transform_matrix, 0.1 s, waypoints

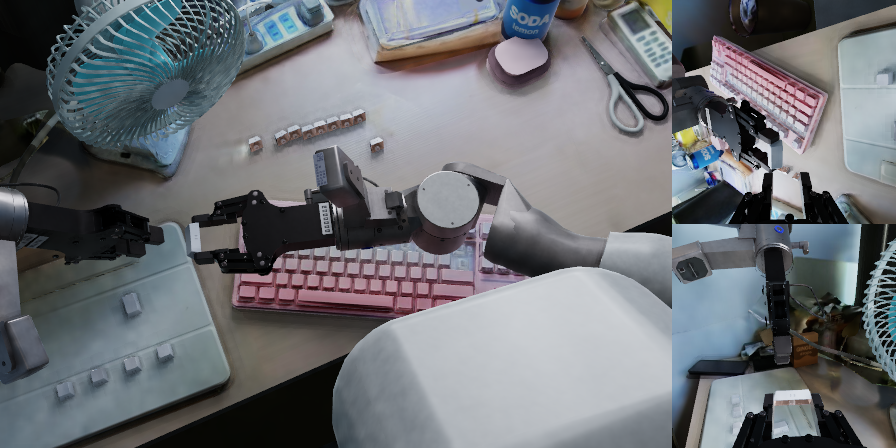R 385 95 152, 25 97 0, 97 -25 -4, 35. L 393 156 185, -12 -68 -72, 13 71 -69, 25. Camera 33 87 986, 35 -14 -93, -37 -93 0
right matrix: 0.038 0.967 0.251 0.385 -0.008 -0.251 0.968 0.095 0.999 -0.039 -0.002 0.152; gripper: 0.035
left matrix: -0.984 0.128 -0.120 0.393 0.176 0.708 -0.684 0.156 -0.002 -0.694 -0.720 0.185; gripper: 0.025

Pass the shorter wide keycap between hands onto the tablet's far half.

right matrix: -0.006 0.983 0.183 0.384 -0.037 -0.183 0.982 0.106 0.999 -0.001 0.038 0.151; gripper: 0.024
left matrix: -0.984 0.124 -0.127 0.391 0.178 0.686 -0.705 0.145 0.000 -0.717 -0.697 0.177
